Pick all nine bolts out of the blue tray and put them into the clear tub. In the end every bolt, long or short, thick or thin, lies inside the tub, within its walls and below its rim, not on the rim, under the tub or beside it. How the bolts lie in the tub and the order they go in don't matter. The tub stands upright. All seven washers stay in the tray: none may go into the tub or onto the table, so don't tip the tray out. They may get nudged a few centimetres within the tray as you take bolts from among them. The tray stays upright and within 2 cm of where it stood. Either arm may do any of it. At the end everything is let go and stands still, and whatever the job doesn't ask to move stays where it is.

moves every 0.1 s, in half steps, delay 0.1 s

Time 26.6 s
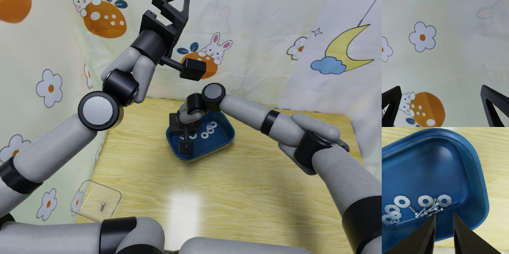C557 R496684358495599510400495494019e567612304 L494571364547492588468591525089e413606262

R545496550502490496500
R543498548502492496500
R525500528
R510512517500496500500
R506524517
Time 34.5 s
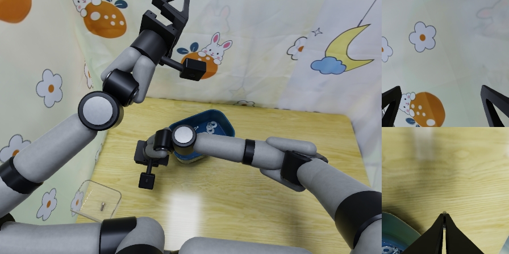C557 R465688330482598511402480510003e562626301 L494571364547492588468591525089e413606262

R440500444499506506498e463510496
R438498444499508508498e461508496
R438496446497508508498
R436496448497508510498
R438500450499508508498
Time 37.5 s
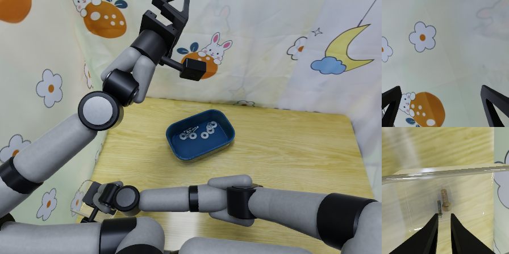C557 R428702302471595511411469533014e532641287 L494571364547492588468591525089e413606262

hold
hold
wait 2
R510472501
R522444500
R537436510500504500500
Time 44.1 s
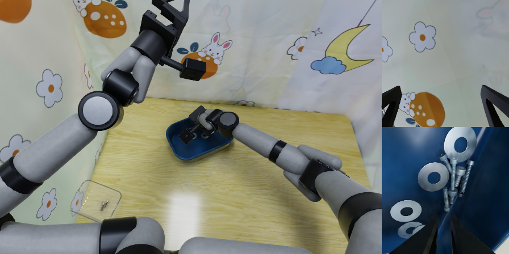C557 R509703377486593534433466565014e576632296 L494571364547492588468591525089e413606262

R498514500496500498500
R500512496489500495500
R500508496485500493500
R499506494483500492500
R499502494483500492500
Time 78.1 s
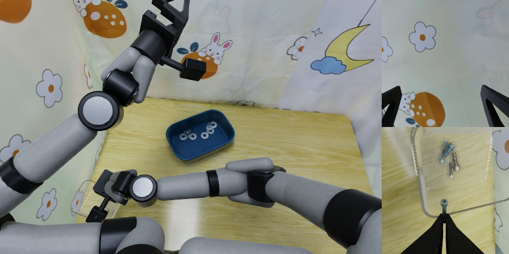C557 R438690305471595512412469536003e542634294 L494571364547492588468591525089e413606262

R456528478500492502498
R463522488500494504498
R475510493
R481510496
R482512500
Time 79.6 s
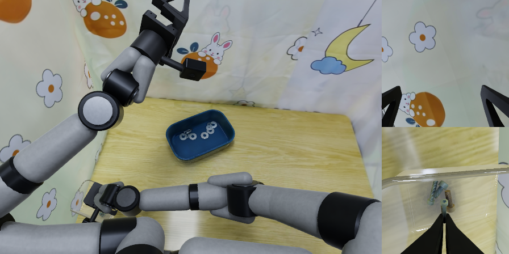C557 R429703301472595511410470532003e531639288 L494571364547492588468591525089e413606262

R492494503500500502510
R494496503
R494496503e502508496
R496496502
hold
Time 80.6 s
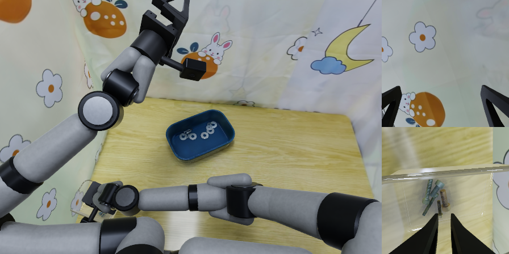C557 R428702302471595511411469533014e532640287 L494571364547492588468591525089e413606262

R522444500
R534438517
R543450528500502496500
R556476538499502490500
R557488548499502490500
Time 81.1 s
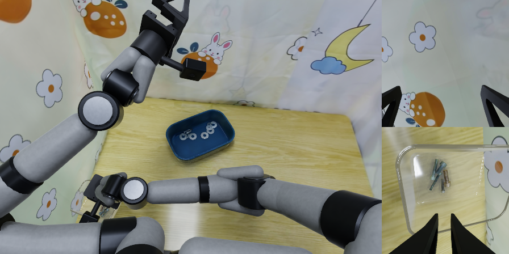C557 R434690304471595510410470532014e539638292 L494571364547492588468591525089e413606262

R556494551497502492500
R553496549497500492500
R553496549497500492500
R551496549497500494500
R552494551499502494500
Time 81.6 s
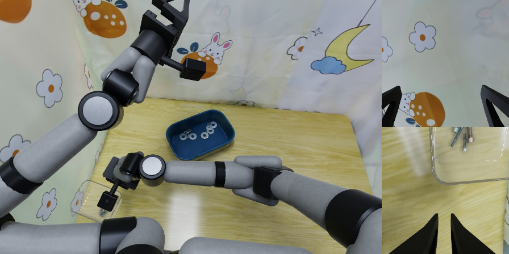C557 R447688316477597508409476534014e548634296 L494571364547492588468591525089e413606262

R553496549499502492500e532464521
R551494549497500492500e530460521
R550490555499500494500
R550492557500502496500
R554500551497502492500
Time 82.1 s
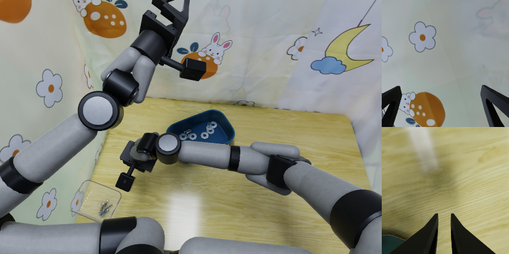C557 R458686327482598506408481534014e555628300 L494571364547492588468591525089e413606262

R552498551497502492500
R552494551497502492500e519462512
R552494551497502494500e517458512
R552492557501502494500
R550492557499502494500
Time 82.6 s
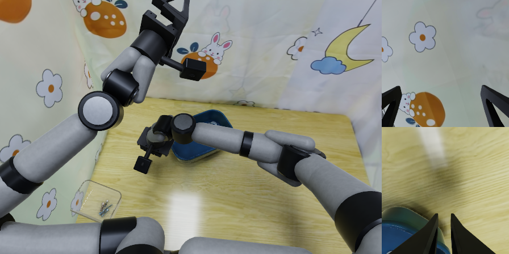C557 R472686340489599504407489536014e560622302 L494571364547492588468591525089e413606262

R550494551
R552494551497502494500
R552494551497502492500e503466508
R550492551497502492500e497462508
R548488553499500494500
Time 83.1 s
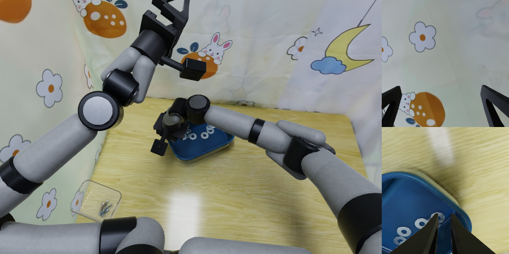C557 R485685353495600501407495537014e563617304 L494571364547492588468591525089e413606262

R544492552500502496500
R541498548
R523500530500500498500
R514512521e482486504
R506520515e476490502
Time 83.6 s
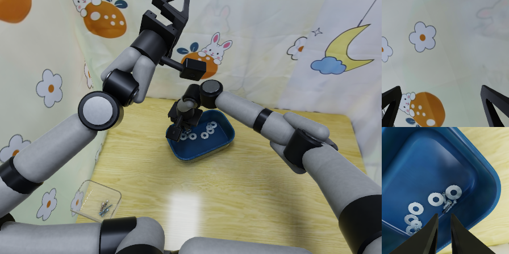C557 R496685363499600500408499538014e562613305 L494571364547492588468591525089e413606262

R508522517500500498500
R505518512
R495514507
R492516501
R492516501
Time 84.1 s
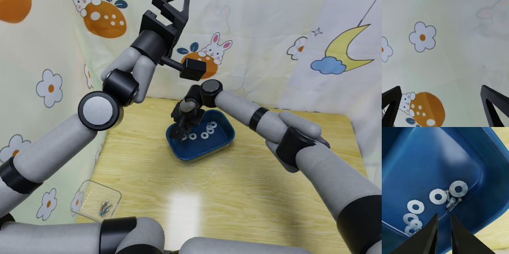C557 R498690366501600499408501538014e557612305 L494571364547492588468591525089e413606262

R494512501
R492510501
R494510501
R494510501
R494510501
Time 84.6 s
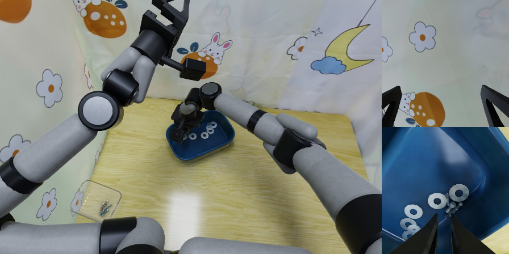C557 R498693366501600499408501538014e556613305 L494571364547492588468591525089e413606262

R492506501
R492502501
R494498503
R494498503
R494500503
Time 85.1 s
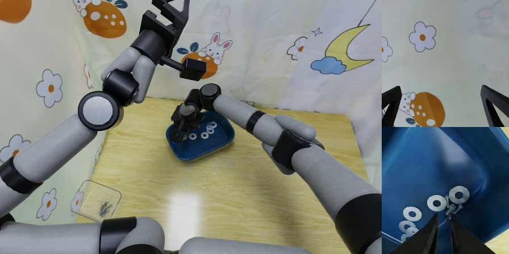C557 R498694366501600499408501538014e556614305 L494571364547492588468591525089e413606262

hold
hold
hold
hold
R500516498
R500534498
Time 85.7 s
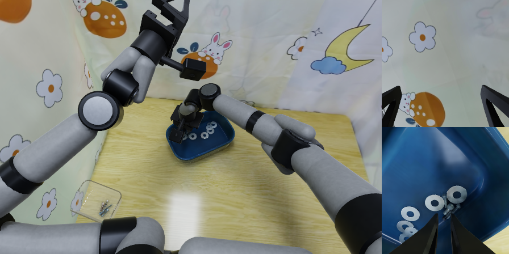C557 R497694366500600500407500538014e555614305 L494571364547492588468591525089e413606262

R499544494
R497544494
R496534496
R496528496
R496520498
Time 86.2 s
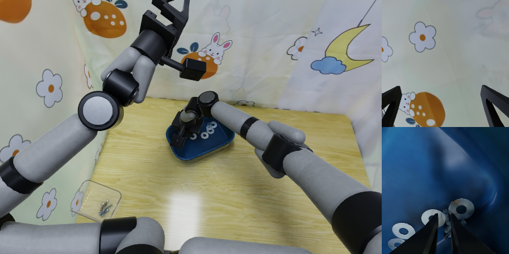C557 R498704366500600500408500538014e551617304 L494571364547492588468591525089e413606262

R496516498
R496508498
R496504498
R498502500500498500486
R500502500500500500486
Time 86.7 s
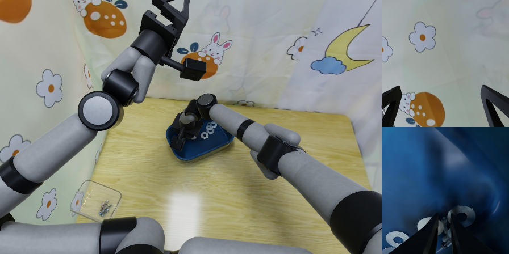C557 R497706366500600500407500538010e549618304 L494571364547492588468591525089e413606262

R500500498500500500495
R500500498500500500495
R504502500500500500495
R508498501
R510494503
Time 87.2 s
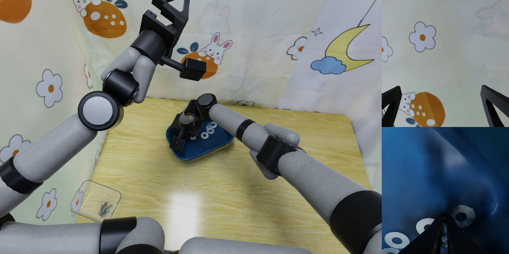C557 R497706366499600500407499537006e549618304 L494571364547492588468591525089e413606262

R511460505
R506428503
R503394508
R507386507
R511428507
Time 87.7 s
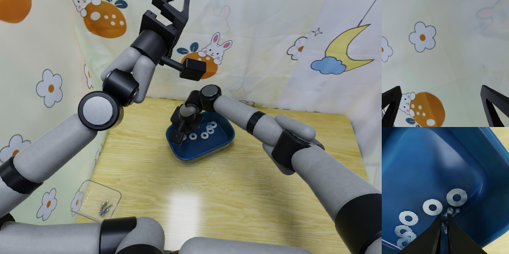C557 R496692365497600499407498537006e556613305 L494571364547492588468591525089e413606262

R513476507
R508504499
R508504497
R506502497
R506502499
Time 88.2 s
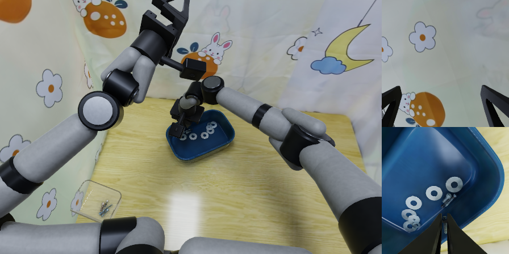C557 R497686366498600500407498537006e559609305 L494571364547492588468591525089e413606262

hold
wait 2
R480500480502500502495
R462500460503500506495
R446500447503496508495
R447498451503498510495
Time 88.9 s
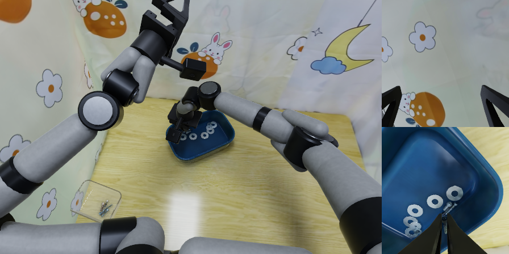C557 R494686361498600501407498537006e561610305 L494571364547492588468591525089e413606262

R451502453503500510495
R449502451503500510495
R446500449503498510495
R444500447501498510495
R444500449501498510495
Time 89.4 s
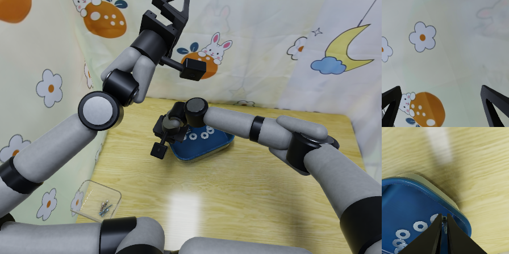C557 R482686349493600504407492536006e562612304 L494571364547492588468591525089e413606262

R444500449503498510495
R440496446503498510495
R440496448503498510495
R442498450503498510495
R442498450505498510495
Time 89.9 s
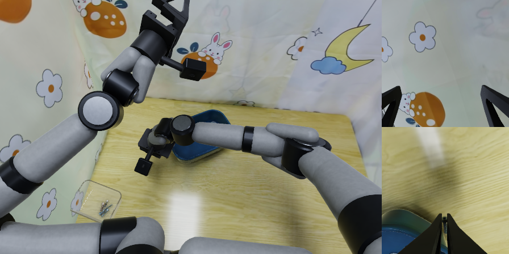C557 R470687337487599505408486536006e560615303 L494571364547492588468591525089e413606262

R442498450505498510495
R440496448503496510495
R440496448503496510495
R440496448505498512495
R440494448505498512495
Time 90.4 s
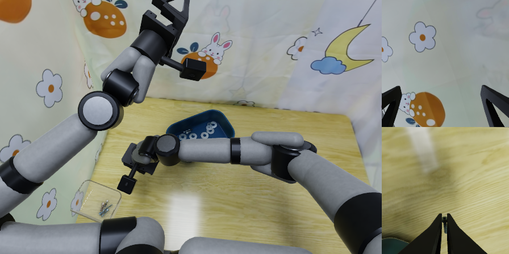C557 R457688324481598507408480535006e554619302 L494571364547492588468591525089e413606262

R440494448503498510495
R440494450503498510495
R438494448503498510495
R443498452505498510495
R443498452505498510495
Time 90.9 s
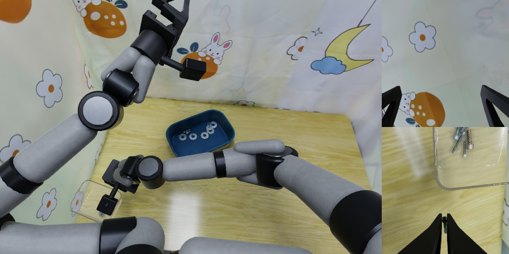C557 R445687311475596509409474533006e546622300 L494571364547492588468591525089e413606262

R441506454503498510495
R440514460503500512495
R449526471503500510495
R458530480503498508495
R467526491503498506495
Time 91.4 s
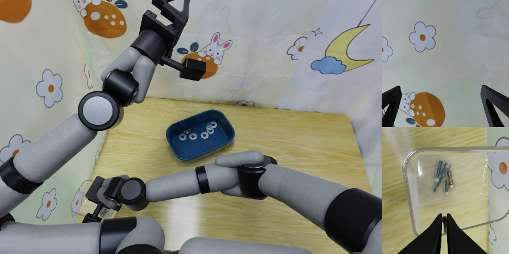C557 R433692302470595511411468532006e536627296 L494571364547492588468591525089e413606262

R477512492
R481508496
R482512502
R488518501e495524486
R488514501e497524486
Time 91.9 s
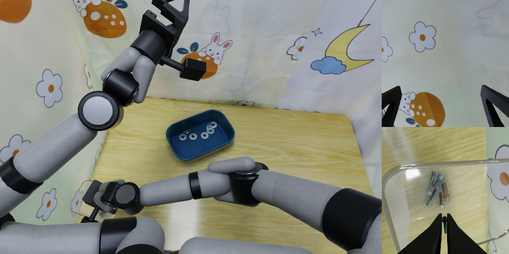C557 R429697301469594512411466532006e532629293 L494571364547492588468591525089e413606262

R490510497
R494508503
R492504501
R488504499
R490508501e499518490
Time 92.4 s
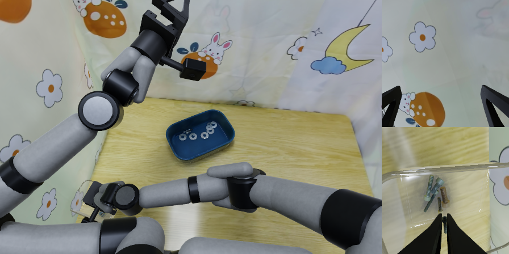C557 R428700301469594511411467532006e531633291 L494571364547492588468591525089e413606262

R492504499e501520490
R496500496498500502514
R500500500500500502511
R498498502500500502509
R496496502
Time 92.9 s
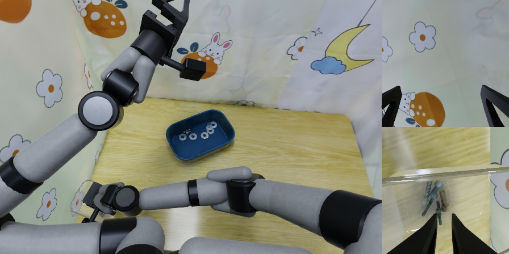C557 R427702301468594512411466531016e531635290 L494571364547492588468591525089e413606262

R496496500
R496498500
hold
hold
hold
